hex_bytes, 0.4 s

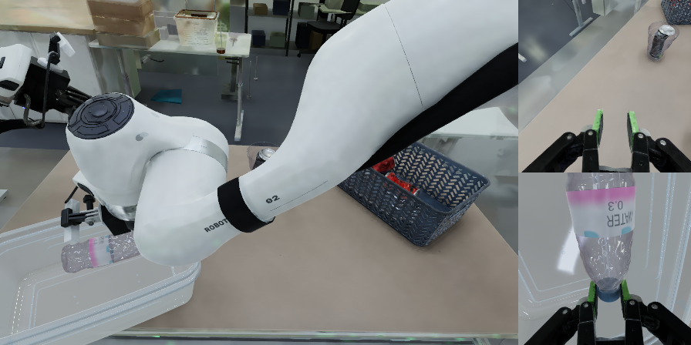R -182 482 378, -8 95 29, -38 -30 88, 30. L -310 333 585, 68 60 43, 54 0 -84, 34. Camera 552, 4 62 78, 100 -6 0

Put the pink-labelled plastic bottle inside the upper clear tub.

8077D5882800800800FFB8008008008008008009C9
